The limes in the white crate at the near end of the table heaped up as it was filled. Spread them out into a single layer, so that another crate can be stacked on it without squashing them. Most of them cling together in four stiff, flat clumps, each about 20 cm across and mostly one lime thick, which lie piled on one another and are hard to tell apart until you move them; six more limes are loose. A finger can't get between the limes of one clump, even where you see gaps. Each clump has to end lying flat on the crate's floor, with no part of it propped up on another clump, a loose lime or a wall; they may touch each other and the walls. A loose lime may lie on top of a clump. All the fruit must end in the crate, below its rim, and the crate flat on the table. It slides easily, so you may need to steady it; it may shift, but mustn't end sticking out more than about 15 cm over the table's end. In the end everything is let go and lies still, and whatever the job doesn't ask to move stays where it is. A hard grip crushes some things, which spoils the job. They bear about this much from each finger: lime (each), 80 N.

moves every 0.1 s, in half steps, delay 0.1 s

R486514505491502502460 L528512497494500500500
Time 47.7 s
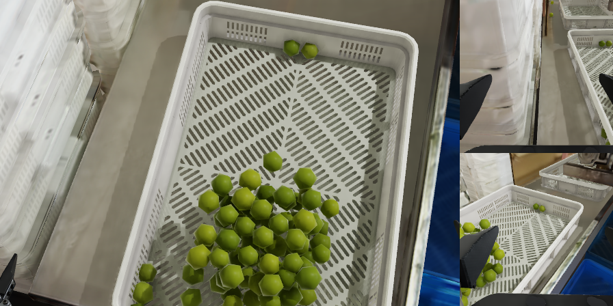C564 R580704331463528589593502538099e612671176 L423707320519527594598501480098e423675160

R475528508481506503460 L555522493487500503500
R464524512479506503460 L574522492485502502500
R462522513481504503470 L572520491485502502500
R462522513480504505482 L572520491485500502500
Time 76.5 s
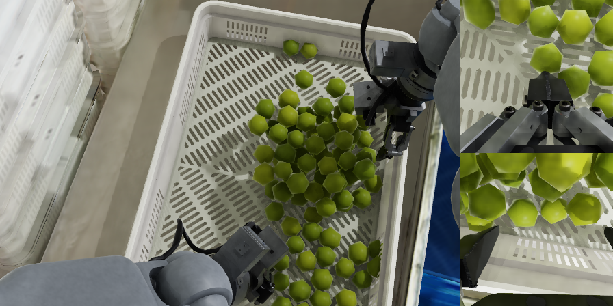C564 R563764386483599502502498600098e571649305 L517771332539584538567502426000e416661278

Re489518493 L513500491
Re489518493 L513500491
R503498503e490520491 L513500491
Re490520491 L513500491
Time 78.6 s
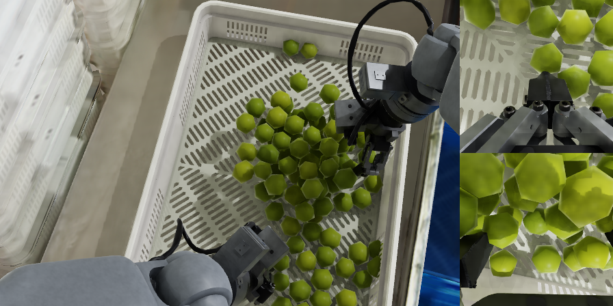C564 R549765379469595504497495600099e581636308 L517771332539584538567502426000e416661278

R420496465494492515500e505510497 L513500491
R416498465493494519500 L513500491
R419502461496490517500 L513500491
R425504463494490515500 L513500491
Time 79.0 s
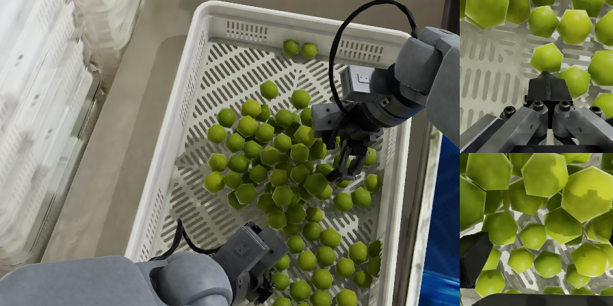C564 R537763375460592500492496600100e581638308 L517771332539584538567502426000e416661278

R422510458492492516500 L513500491
R423512460493496519500 L513500491
R447510472497498514500 L513500491
R447510474494498515500 L513500491
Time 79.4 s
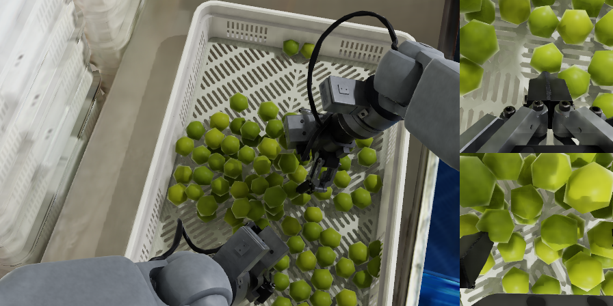C564 R523764370450587496489498599100e579641307 L517771332539584538567502426000e416661278

R443508473494500517500e495540486 L513500491
R451508475496500516500e499532487 L513500491
R458506479497502514500 L513500491
R452508476497502512500 L513500491
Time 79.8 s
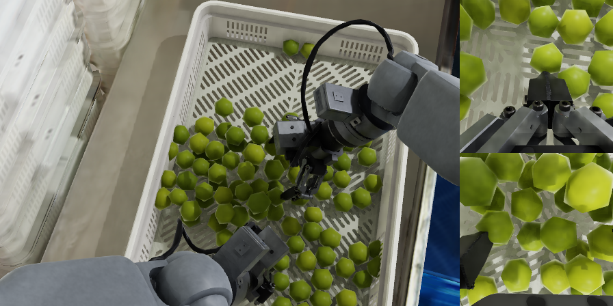C564 R517765368443582495489499599101e578646305 L517771332539584538567502426000e416661278

R449508475496500509500 L513500491
R463506476496500507500 L513500491
R478504480497498505500 L515500491
R490500483497498505500 L515500491
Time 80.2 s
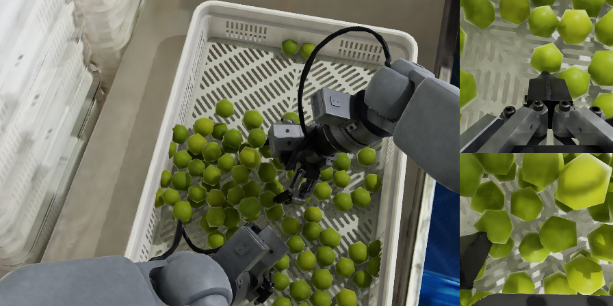C564 R514766367441580496491499600101e578647305 L517771332539584538567502426000e416661278

R498500485 L515500491
R505500489 L515500491
R509502490 L515500491
R508502492 L515500491
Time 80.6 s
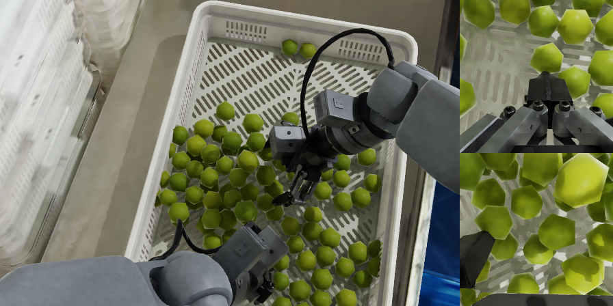C564 R514765365439579495490499599099e579648304 L517771332539584538567502426000e416661278

R504502493e512508495 L513500491
R501502494e510508494 L513498491
R497500495 L515500491
R499502496 L515500491
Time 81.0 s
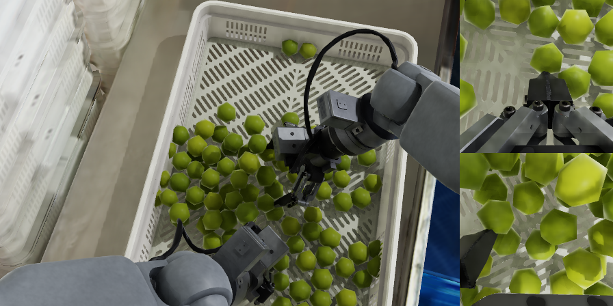C564 R515765365439579494490499599099e580649304 L517771332539584538567502426000e416661278

R499502496 L513500491
R499502496 L513500491
R499502496 L515500491
R499502496 L515500491
L513498491
L513498491
L515500491
R526498511502500500460 L515500491
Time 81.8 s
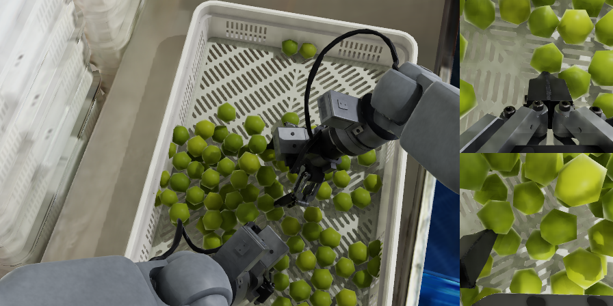C564 R515765365439579494490500600099e581649304 L517771332539584538567502426000e416661278

R551496525506502500460 L513500491
R554500524504502499460 L513500491
R560502523505504497460 L515498491
R567498529507506498462 L515498491
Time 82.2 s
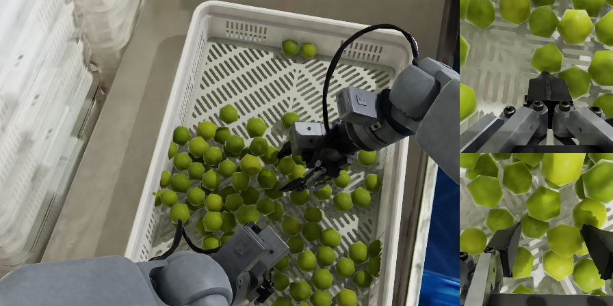C564 R522765368438578496490497599053e582649303 L517771332539584538567502426000e416661278

R557496527504504499475 L513500491
R534494527504504499489 L513500491
R498494524 L515500491
R476492515 L515500491
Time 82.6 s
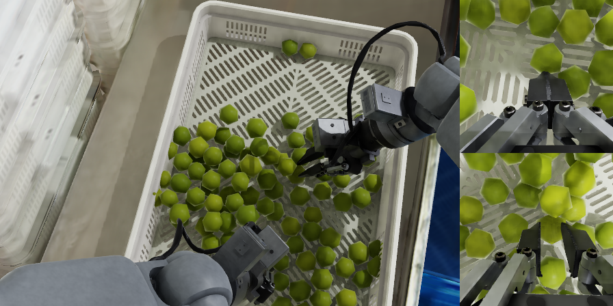C564 R530765370439579499492496600021e584650302 L517771332539584538567502426000e416661278

R457490508 L513498491
R447490507 L513498491
R443492506e485502502 L515500491
R430492501e481506501 L515500491
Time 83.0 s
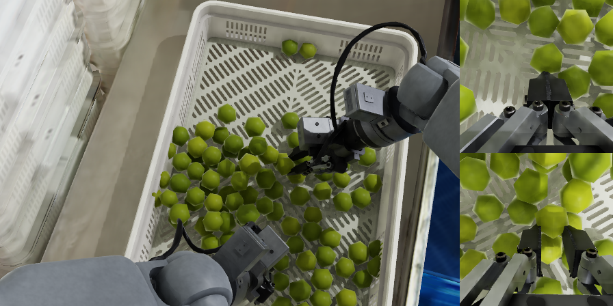C564 R525765371440580500493495600021e583649303 L517771332539584538567502426000e416661278

R419490496500500506500 L513498491
R428494490 L515498491
R451490500 L515498489
R449488499502498507500 L517498490
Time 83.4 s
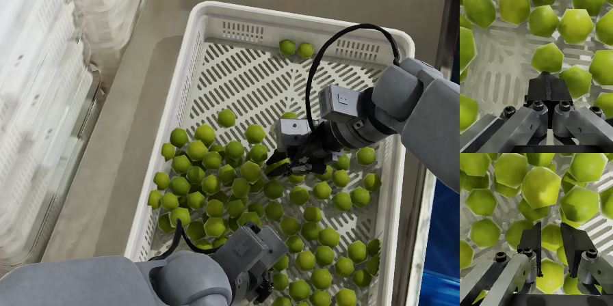C564 R517766370441581500493495600021e581650303 L517771332538584538568502426000e416661278

R468484498502498507500 L519498490499504496500
R484484496500498506500 L521496489499504496500
R495484497500498506500 L521496489497504495500
R501486502 L521496489497504495500
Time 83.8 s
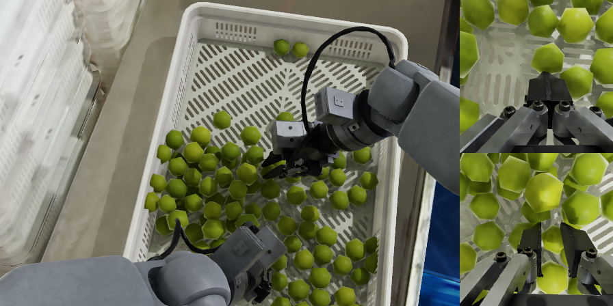C564 R515766369440580499493495600021e581650303 L516772332538584538567503426000e416661278

R507488506 L521496489
R514490510 L519496488
R519492513 L519496490
R523492516 L519496490
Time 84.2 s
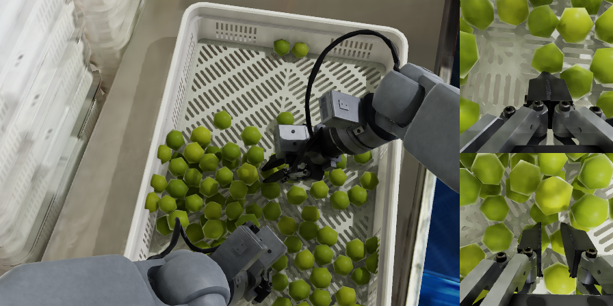C564 R516765367438579498492496600021e583649303 L517771332539584537567502426000e416661278

R519492515 L519496490
R513492514 L519496490
R509492515 L519496490
R506492516 L519496490
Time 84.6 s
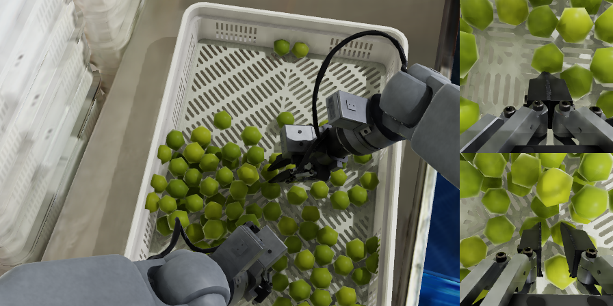C564 R518765367438579498492496600021e585649303 L517771332539584537567502426000e416661278

R508492517e507504498 L519496490
R508492517e507504498 L519496490
R503494511 L519496490
R505502503 L519496490
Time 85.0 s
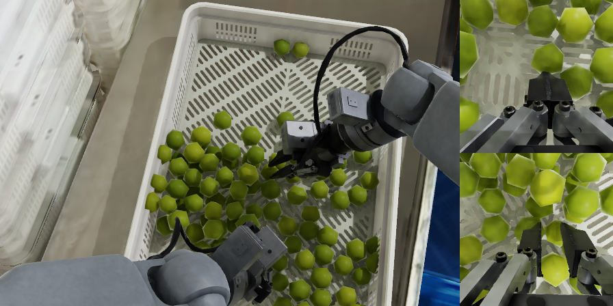C564 R518764369438579499492495600021e585649303 L517771332539584537567502426000e416661278

R503502503 L519496490
L519496490
L519496490
L519496490
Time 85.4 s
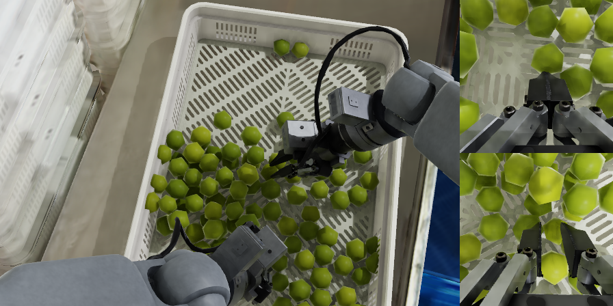C564 R518764369438579500493494600021e585649302 L517771332539584537567502426000e416661278

L519496490
L519496490
R503498488499510498540 L498476483499502496540
R502496476499522498540 L475456475499500496540
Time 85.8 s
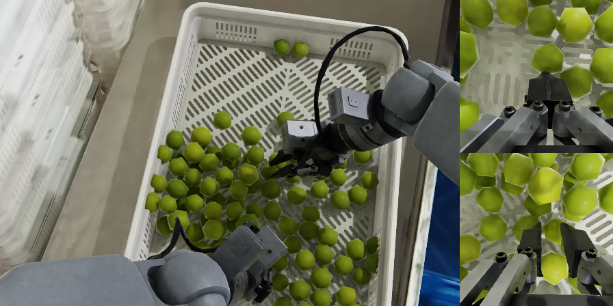C564 R519764369439579501495494600026e587649302 L517771331539584537567502426003e415660278

R495490464498520501540 L467452477499500498540
R482492450495518503540 L470448478503500497540
R484494451496522501536 L475440475505500495540
R483494452496522501523 L478442472503500495540
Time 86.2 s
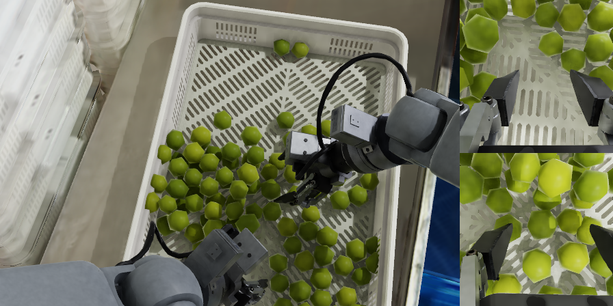C564 R520764364441580511513496599082e599644300 L509761327541583538568501426058e405654274

R484494451496522501509 L477444469504498493531
R485496451496524501500 L469446469506496493518
R488498450495522503500 L469452469506496493508
R479500453495522503500e532518473 L467456469506494493500
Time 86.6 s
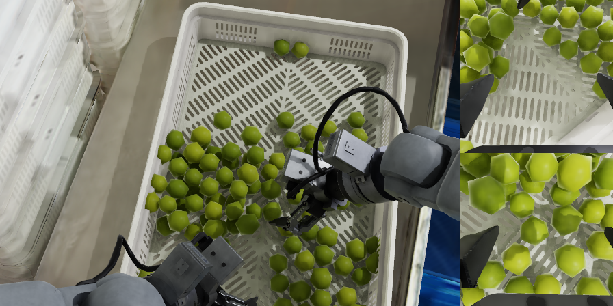C564 R519764356445581520531498595098e608643295 L502751322543580542570501428096e394649266

R473502460498524501500e523526475 L456458468508490492500
R466500463498522501500 L458462471508492492500
R461498466498522501500 L457466466506492493500
R457496473498526501500 L454464468506490491500
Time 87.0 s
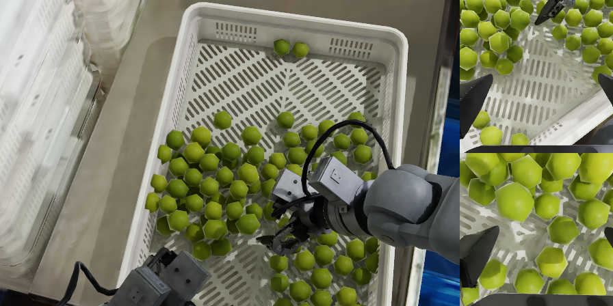C564 R515765350450582528548499588098e612647291 L492743317543575550574501433097e385644255

R455498472498524501500 L456468468506490491500e463482425
R452498476498522501500 L454470470506490493500e466480421
R500500500500500500500 L500500500500500500500
R500500500500500500500 L500500500500500500500
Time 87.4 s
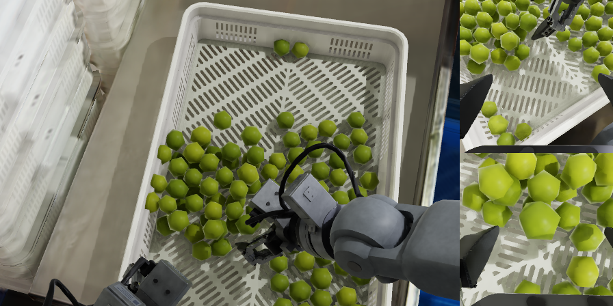C564 R509765346454582535560500580098e611651290 L490739315544573553576501435097e381641248

R513502514501510496500 L484494496
R485498492 L503494497
R491498496
R496498499
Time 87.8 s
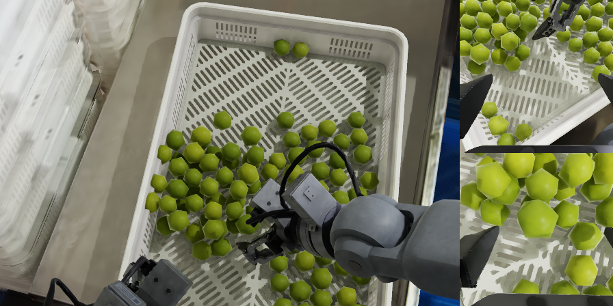C564 R510765347456582536562499578098e610652290 L489738315544572554576501435097e381641249

R496498499
R469498490500510502500
R445496482501520504500
R436498476499528504500
R454502486500534502500
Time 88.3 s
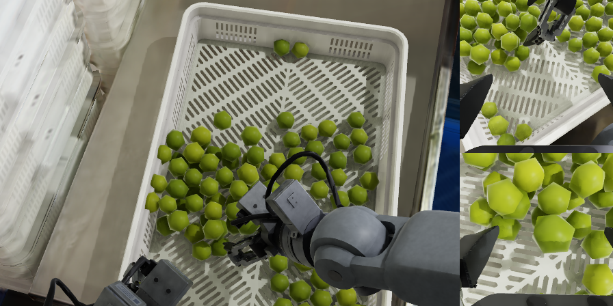C564 R504765346460582541571499571098e607655289 L489738315544572554576501435097e381641249

R467500515500532502500
R475500533500528502500
R491498560501520502500e468526496
R498496574503514503500e476518498
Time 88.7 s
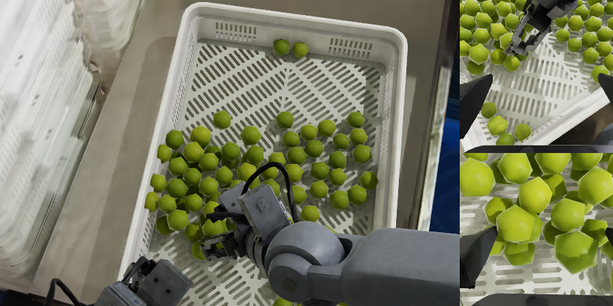C564 R499766349470582548584500554100e600663289 L489738315544572554576501435097e381641249

R505496561501510502500
R514496565502510500500
R518496577504512499500
R523496588504514499500
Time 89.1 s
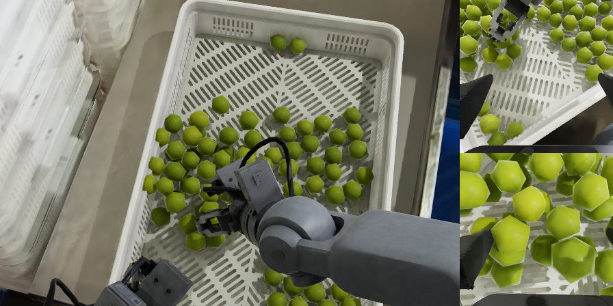C564 R498766359471582550587501549101e595665289 L489738315544572554576501435097e381641249

R523496588504514499500
R523496588504514499500
R523496582504514499500
R524496584504514499500e465506508
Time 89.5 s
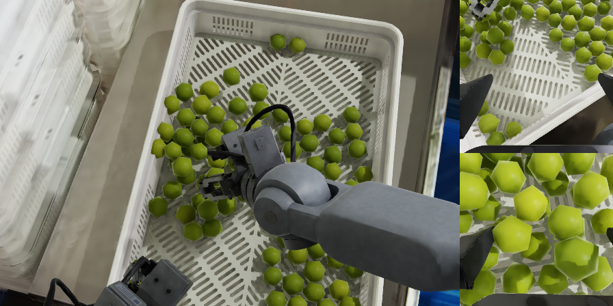C564 R500766374474581553591501542101e589665292 L489738315544572554576501435097e381641249

R526496585504514499500e463504507
R528498571502512499500
R524502553500510498500
R522504545500508498500
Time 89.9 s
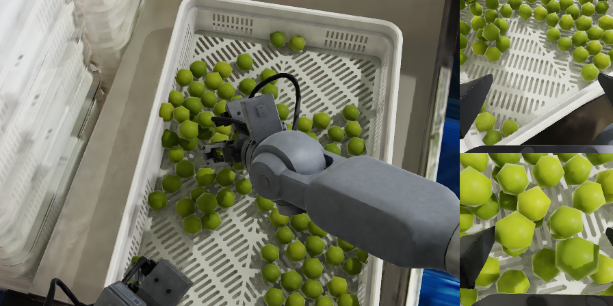C564 R502765387478580556594501535100e582665294 L489738315544572554576501435097e381641249

R517500537502506499500
R518500533503506497500
R512498526
R511498521
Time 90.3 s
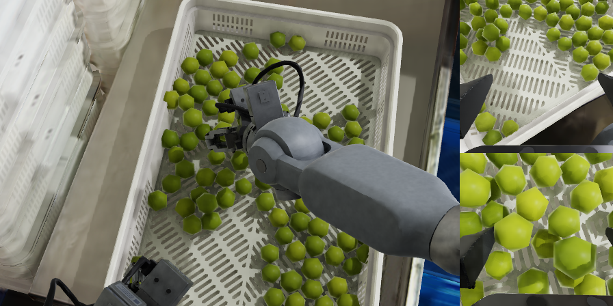C564 R504766393480580557595501532100e578665295 L489738315544572554576501435097e381641249

R511498521500504500500
R511498521
R511498521502504499500
R512498519
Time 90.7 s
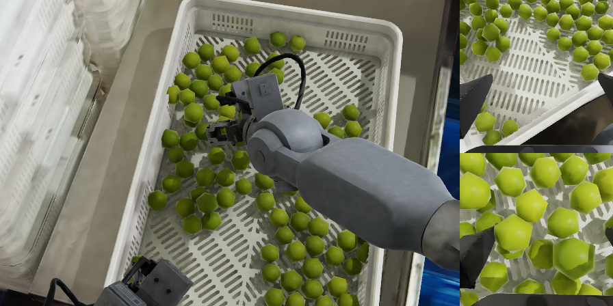C564 R504766396481580557595501531100e576665296 L489738315544572554576501435097e381641249

R509498515
R510498511
R508498508
R503496505
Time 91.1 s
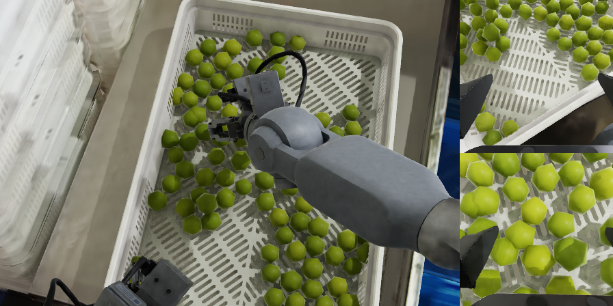C564 R505766398482580558596500530099e575664296 L489738315544572554576501435097e381641249

R503496505
R501496504
R501498504
hold
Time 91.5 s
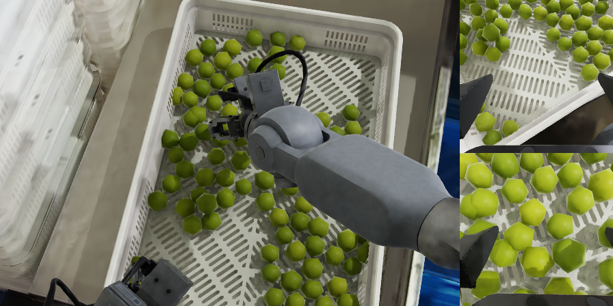C564 R505766398482580558596500530099e575664296 L489738315544572554576501435097e381641249

hold
hold
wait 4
R503476495
R506452491
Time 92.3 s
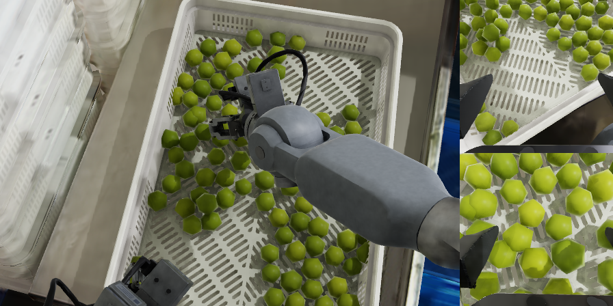C564 R505765398482580558596500529099e576664296 L489738315544572554576501435097e381641249

R515422481
R520404468
R532402448
R537406435
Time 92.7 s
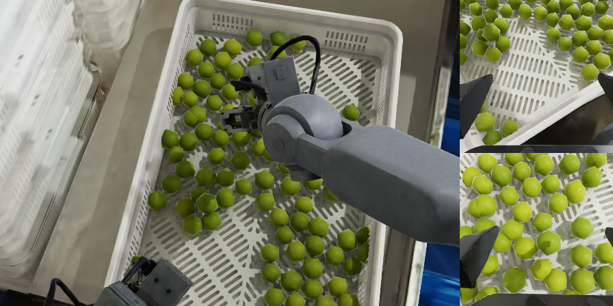C564 R512750394484580558596499528099e590660295 L489738315544572554576501435097e381641249

R543422426
R543430426
R520460452
R499488479
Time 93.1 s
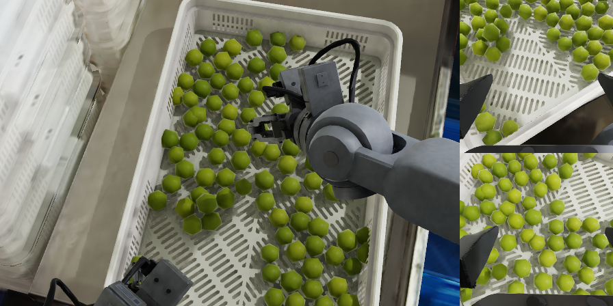C564 R521736382483579559596499529099e608655290 L489738315544572554576501435097e381641249

R494502490
R500504494
R499502496
R501502496
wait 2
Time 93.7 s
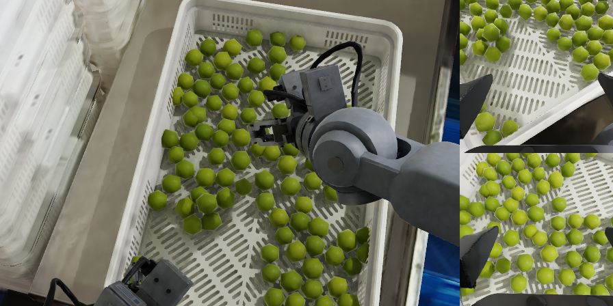C564 R521735380482579558596500530099e609654289 L489738315544572554576501435097e382641249

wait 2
L517492521
L531486539
L531482549
L511492530
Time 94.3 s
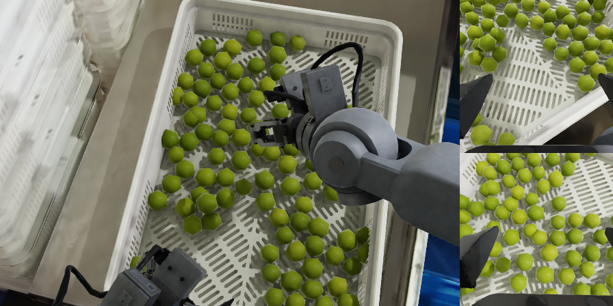C564 R521735380482579558596500530099e610654289 L494736319545572553576500435097e384642253

L509494523
L511496523
L512492528
L507496522
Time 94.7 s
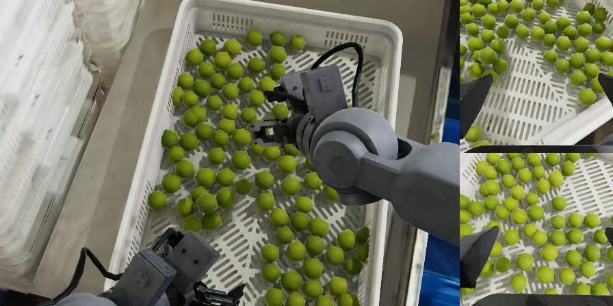C564 R521735380482579558596500530099e610654289 L498735323545572553576501435097e386643257

L504496517
L504496516
L502498517
L504498517
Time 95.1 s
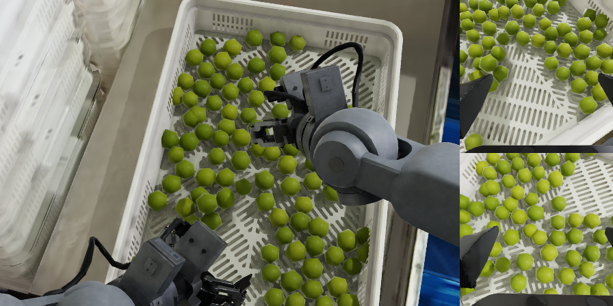C564 R521735380482579558596500530099e610654289 L500734326545572553576501435097e388644260

L502498515
L500498510e502508499
L496500507e499508496
L495502503
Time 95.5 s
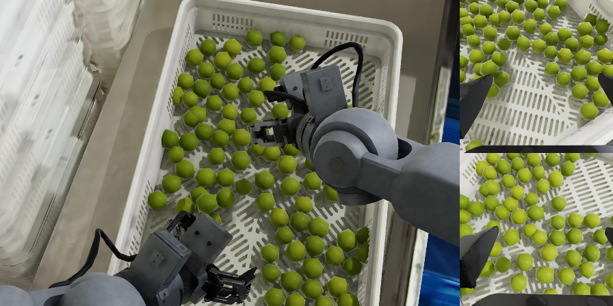C564 R521735380482579558596500530099e610654289 L501733328545572553576501435097e389645261

L495502503
L495502503
L495502503
L496502501
L496502501
hold
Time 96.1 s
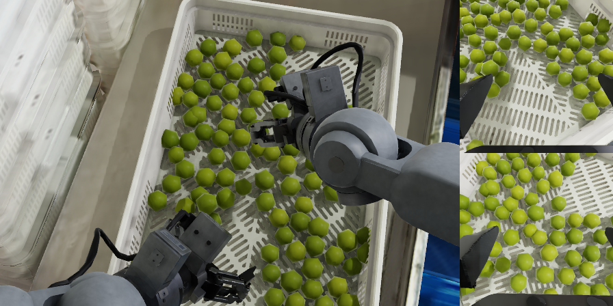C564 R521735380482579558596500530099e610654289 L501733328544572553576501435097e389645261

hold
hold
hold
hold
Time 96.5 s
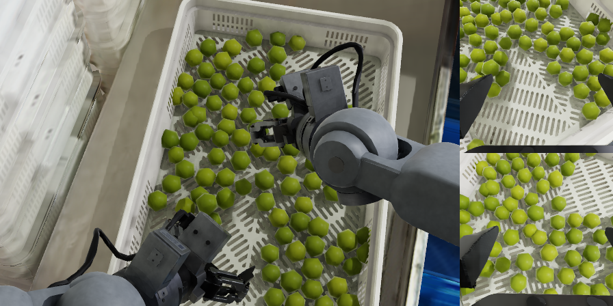C564 R521735380482579558596500530099e610654289 L500733328544572553576501435097e389645261

hold
hold
hold
hold
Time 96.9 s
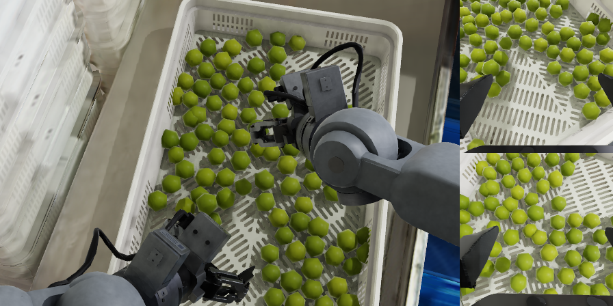C564 R521735380482579558596500530099e610654289 L500733328544572554576501435097e389645261

hold
hold
hold
hold
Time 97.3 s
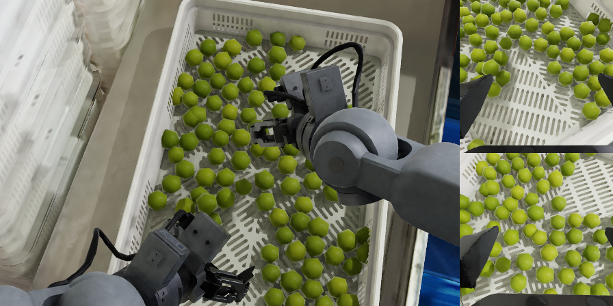C564 R521735380482579558596500530099e610654289 L500733328544572554576501435097e389645261

done
